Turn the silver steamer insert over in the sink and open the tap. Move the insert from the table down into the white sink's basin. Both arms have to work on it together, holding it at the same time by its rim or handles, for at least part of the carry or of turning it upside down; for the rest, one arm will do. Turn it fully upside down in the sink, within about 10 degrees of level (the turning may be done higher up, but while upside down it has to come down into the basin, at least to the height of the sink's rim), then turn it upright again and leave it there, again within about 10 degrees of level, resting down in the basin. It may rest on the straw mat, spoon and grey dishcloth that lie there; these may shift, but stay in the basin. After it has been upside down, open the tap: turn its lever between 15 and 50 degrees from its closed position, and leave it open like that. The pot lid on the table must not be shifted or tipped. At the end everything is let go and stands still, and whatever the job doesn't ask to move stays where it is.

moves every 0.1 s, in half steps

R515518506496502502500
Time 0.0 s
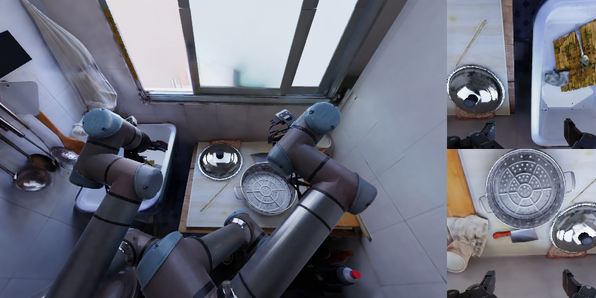C551 R558634367504587550400502505088 L421639364501589546400500502088

R555564516488504503500
R608638526475508507500
R658722525460512512500
R637698519465510510500
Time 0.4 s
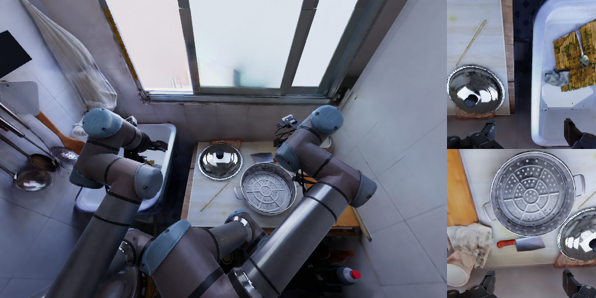C551 R569648370503591542400500508088 L421639364501589546400500502088

R653756501456510515500
R609696494466508512500
R618748473458508516500
R583690473468506513500
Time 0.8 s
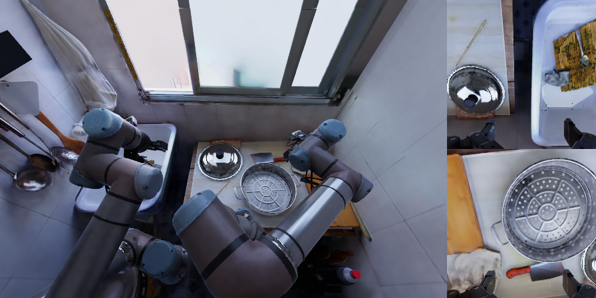C551 R585675370499596527401496512088 L421639364501589546400500502088

R586736451462506516500
R574756432458506519500
R555708440466504516500
R540700432468504517500
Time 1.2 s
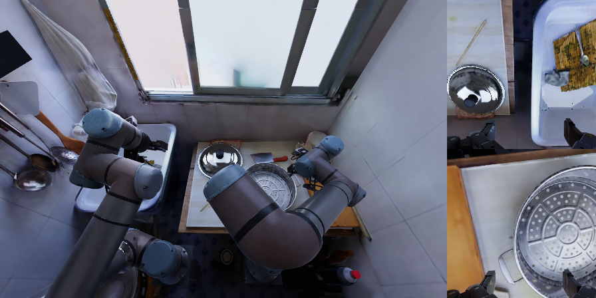C551 R594700365493599513402492515088 L421639364501589546400500502088

R524656442474502513500
R513610457483502508500
R507568473489500505500
R504538484494500503500
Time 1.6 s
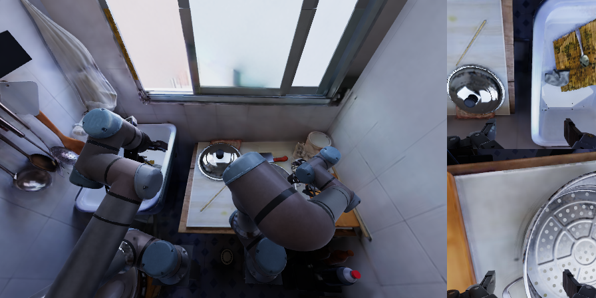C551 R596717358489599503402488517088 L421639364501589546400500502088

R501518492
R500508496
R500504498
hold
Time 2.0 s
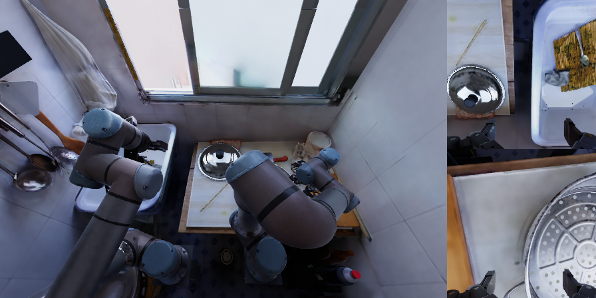C551 R596719358488599502402488517088 L421639364501589546400500502088

hold
hold
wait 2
R498510500500500500460
R498520502500500500460
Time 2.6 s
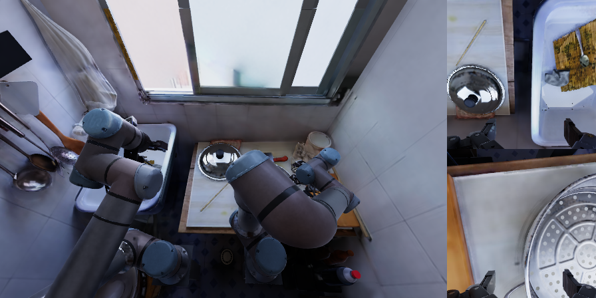C551 R596719357488599502402488517087 L421639364501589546400500502088

R496532502500500500460
R494538503
R494542503500500500468
R494544503500500500483
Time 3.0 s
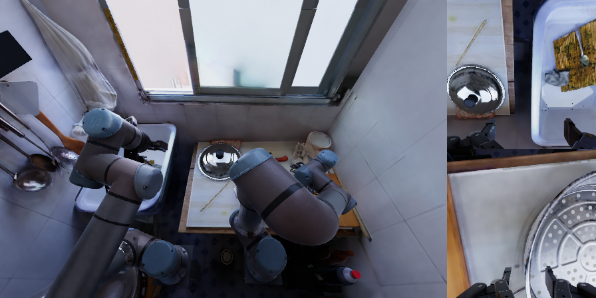C551 R596724358488599502402488517047 L421639364501589546400500502088

R494546503500500500492
R494546503500500500492
R494534501500500500460
R496524502500500500461
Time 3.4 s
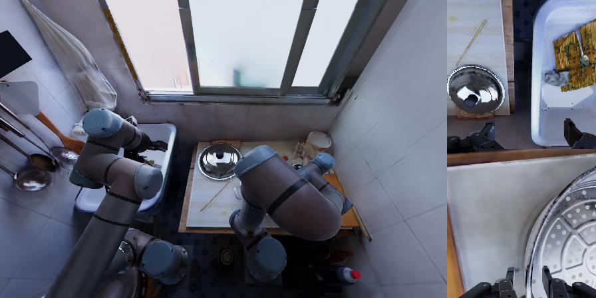C551 R595729358488599502402488517039 L421639364501589546400500502088

R496514502500500500461
R498508502
R498504502500500500476
R500502500500500500492
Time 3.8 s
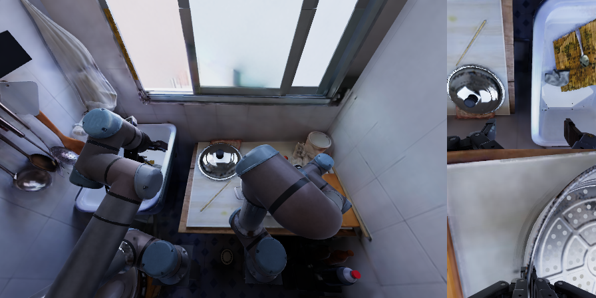C551 R595730358488599502402488517006 L421639364501589546400500502088

R498496500502500502494
R498490500501500506494
R503474494501500508494
R509458491501500510494
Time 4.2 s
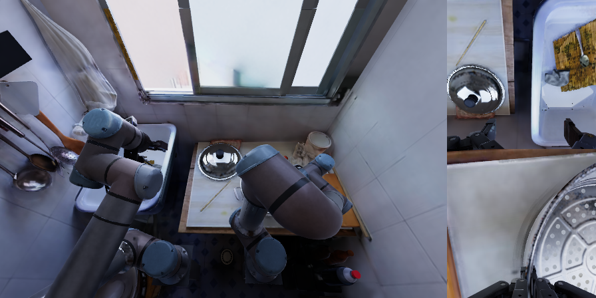C551 R595729358486599502403486517006 L421639364501589546400500502088

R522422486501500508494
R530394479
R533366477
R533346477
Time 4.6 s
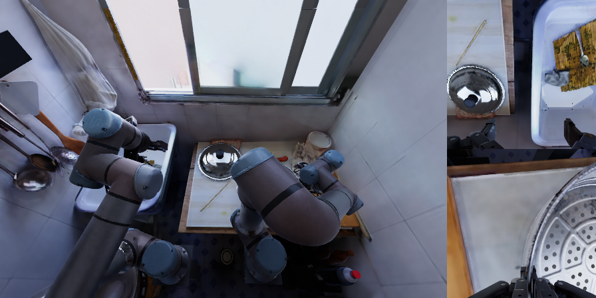C551 R598718356483598502403483517006 L421639364501589546400500502088

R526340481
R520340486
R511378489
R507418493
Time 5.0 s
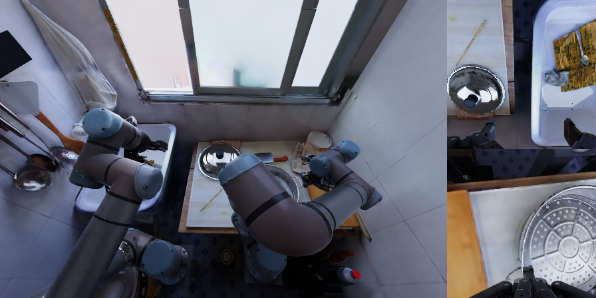C551 R600701354482598502403482517000 L421639364501589546400500502088

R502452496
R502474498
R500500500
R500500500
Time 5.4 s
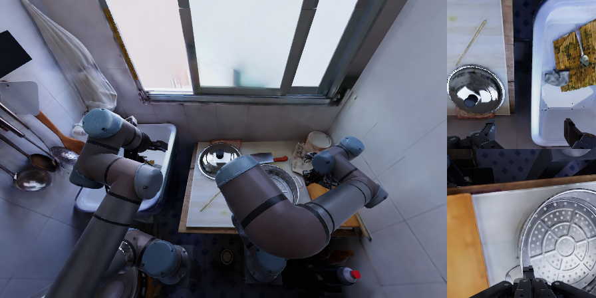C551 R601697354482598502403482517000 L421639364501589546400500502088

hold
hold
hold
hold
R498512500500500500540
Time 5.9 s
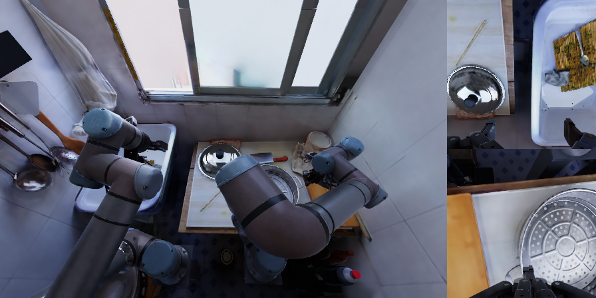C551 R601697354483598502403482517000 L421639364501589546400500502088

R498522502500500498540
R498532502500500498540
R496540502500498498540
R496544502498498498537
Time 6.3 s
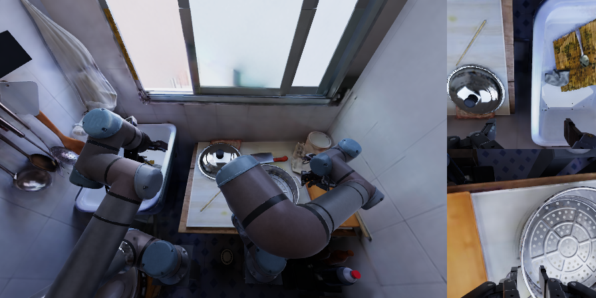C551 R600700354483599503403483517035 L421639364501589546400500502088

R496546502498498498522
R496546502498498498513
R496546502498500496512
R496548502
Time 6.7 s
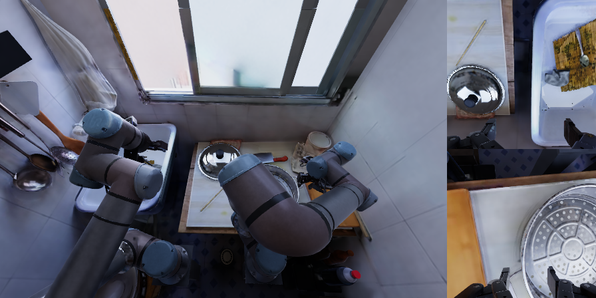C551 R600706354485599502402485516053 L421639364501589546400500502088

R496548502
R494548501500498498500
R494546503
R494546503500498498500
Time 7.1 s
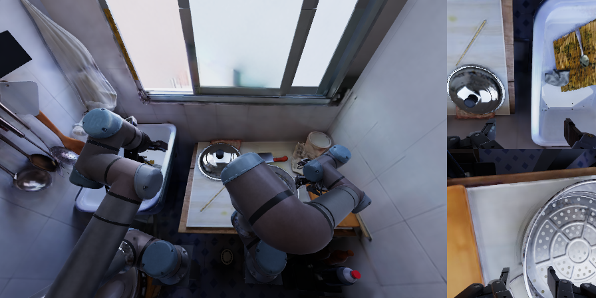C551 R599711354486599502402486516053 L421639364501589546400500502088

R496546504
R496546502500498496500
R496548502
R494548501500500498487
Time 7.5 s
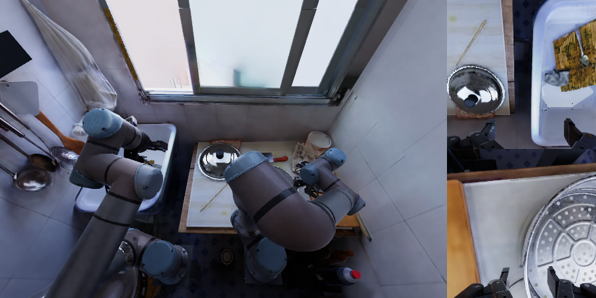C551 R599717354487599502402487515053 L421639364501589546400500502088

R494548501500500498487
R494546501500500500487
R494546501
R494546501
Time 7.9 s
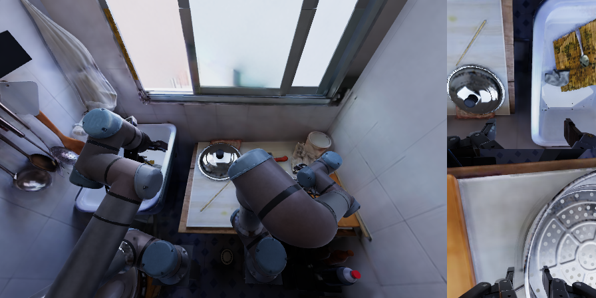C551 R598722354488599502402488515040 L421639364501589546400500502088

R494546501
R494546501
R494546501
R496536502500500500460
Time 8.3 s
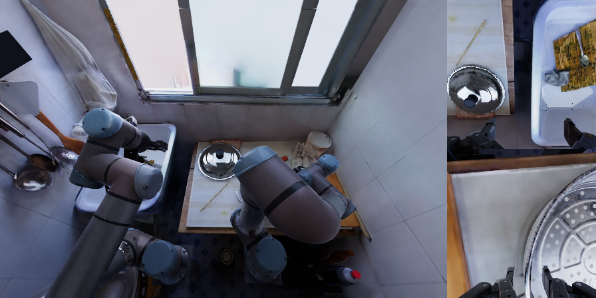C551 R598728355488599502402488515040 L421639364501589546400500502088

R496526500500500500460
R498516500500500500460
R498508500
R498504500498500500476
